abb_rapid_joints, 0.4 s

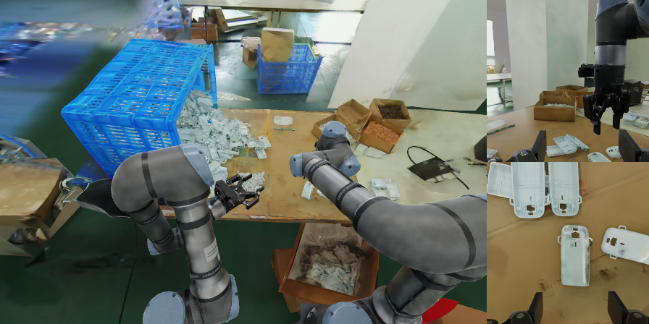R joints -76 -103 -108 -59 90 35, 553 -252 117, 0 1 -100, -37 -93 -1, 64. L joints -70 -126 -144 90 20 0, 450 4 226, 64 -77 0, -77 -64 0, 71. Camera -61 47 982, 63 1 -78, 5 -100 2
T_ROB_R: MoveAbsJ [-76.2,-103.4,-107.6,-58.7,90.4,35.1], vmax, fine, tool0;
T_ROB_R: g_MoveTo 64.0;
T_ROB_L: MoveAbsJ [-69.8,-125.9,-144.4,89.7,19.8,0.1], vmax, fine, tool0;
T_ROB_L: g_MoveTo 70.7;

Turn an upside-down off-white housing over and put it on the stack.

T_ROB_R: MoveAbsJ [-77.6,-113.3,-110.7,-46.0,90.4,34.3], vmax, fine, tool0;
T_ROB_R: g_MoveTo 63.9;
T_ROB_L: g_MoveTo 70.2;
